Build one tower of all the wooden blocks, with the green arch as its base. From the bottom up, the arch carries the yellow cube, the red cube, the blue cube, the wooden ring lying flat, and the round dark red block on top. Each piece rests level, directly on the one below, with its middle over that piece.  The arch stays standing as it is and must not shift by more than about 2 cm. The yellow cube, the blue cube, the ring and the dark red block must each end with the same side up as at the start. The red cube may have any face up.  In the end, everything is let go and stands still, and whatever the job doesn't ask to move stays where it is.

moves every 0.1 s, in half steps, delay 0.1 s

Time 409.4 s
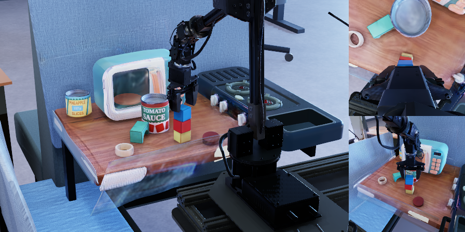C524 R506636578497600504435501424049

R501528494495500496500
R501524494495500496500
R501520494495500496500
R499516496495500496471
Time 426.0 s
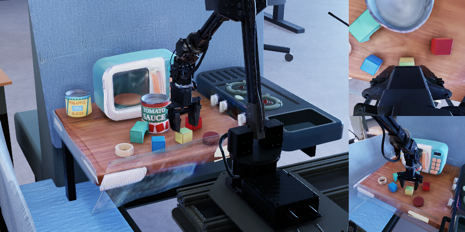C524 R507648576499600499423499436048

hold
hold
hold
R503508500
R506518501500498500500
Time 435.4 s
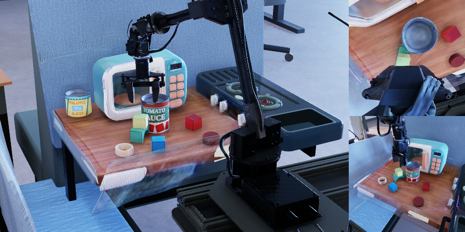C524 R485630581502600496400502495047

R569448537509476506500
R570472538509480506500
R558482532506486505500
R556504526505486504500
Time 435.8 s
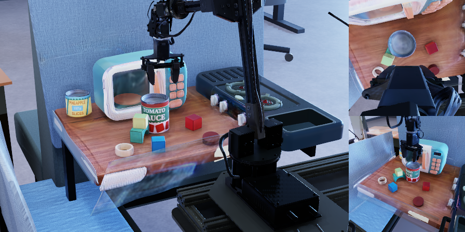C524 R497623587501600498403500475047

R556518526507480503500
R551518522506484501500
R544526520504484502500
R540544518503478500500
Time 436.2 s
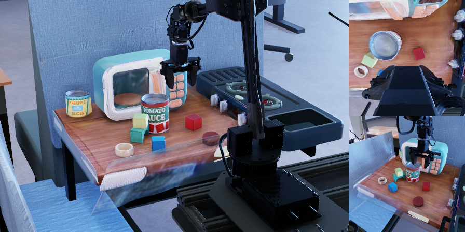C524 R506628592500600500408500460047

R535540514503484500500
R524546510500484500500
R517544507500480500500
R514538505499482498500
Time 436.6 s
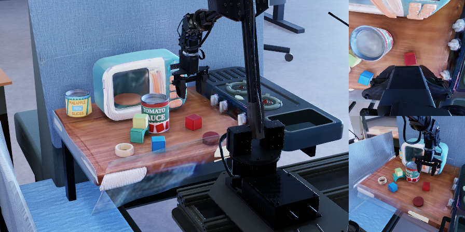C524 R512635595499600502415500447047

R507524503499490498500
R502520503500490500500
R502518503503486500500
R503520500500486500500
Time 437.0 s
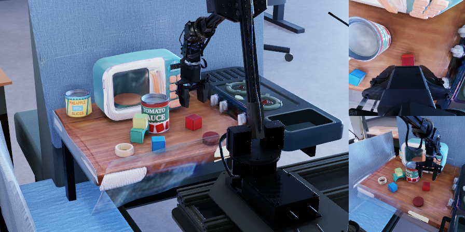C524 R513641595499600502421501438047

R501518502500488500500
R502514503502490499500
R501514502
R501514502
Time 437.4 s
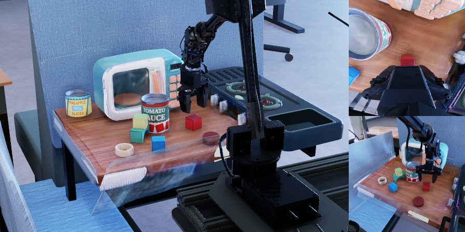C524 R513644595499600502427501432047

R501510502
R501508502
hold
hold
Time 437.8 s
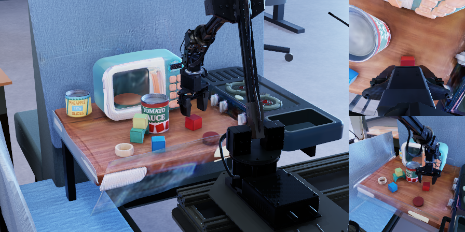C524 R513646595499600501427500432047

hold
R501498504
hold
hold
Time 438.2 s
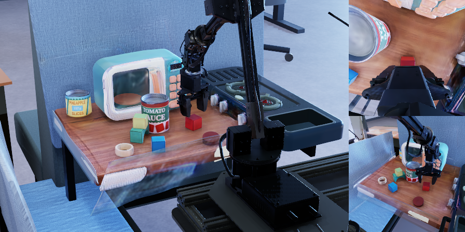C524 R513646595499600502427501432047

R501506502
R501514502500502500500
R500522500
R502526499
R502524496
